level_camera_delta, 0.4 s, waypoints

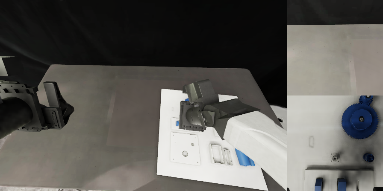R 170 485 147, 3 93 37, 99 1 -11, 33. L -233 297 135, 4 62 78, 100 -1 -4, 74. Camera 533, 0 85 52, 100 0 0

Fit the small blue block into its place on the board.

R545478530501487498501 L500500500500500500500
